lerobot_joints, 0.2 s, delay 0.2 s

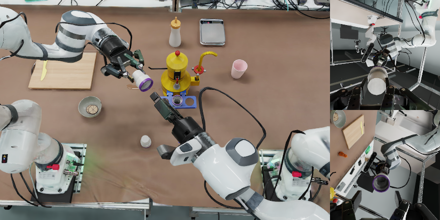R joints 10 -80 74 -145 7 173 -52, 85 52 480, 79 61 -7, -21 38 90, 69. L joints -87 -17 57 -138 -73 79 -59, 174 125 473, -78 -62 8, 62 -78 -9, 37. Camera -285 17 1158, 44 2 -90, 3 -100 -1
{"right_j1.pos": 10.1, "right_j2.pos": -79.8, "right_j3.pos": 73.9, "right_j4.pos": -145.0, "right_j5.pos": 7.3, "right_j6.pos": 173.1, "right_j7.pos": -51.5, "right_grip.pos": 81, "left_j1.pos": -87.0, "left_j2.pos": -16.6, "left_j3.pos": 57.2, "left_j4.pos": -137.6, "left_j5.pos": -72.7, "left_j6.pos": 78.6, "left_j7.pos": -59.1, "left_grip.pos": 43}

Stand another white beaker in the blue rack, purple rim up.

{"right_j1.pos": 3.6, "right_j2.pos": -76.0, "right_j3.pos": 75.1, "right_j4.pos": -141.2, "right_j5.pos": 6.8, "right_j6.pos": 176.1, "right_j7.pos": -51.5, "right_grip.pos": 82, "left_j1.pos": -87.0, "left_j2.pos": -16.6, "left_j3.pos": 57.2, "left_j4.pos": -137.6, "left_j5.pos": -72.7, "left_j6.pos": 78.6, "left_j7.pos": -59.1, "left_grip.pos": 0}
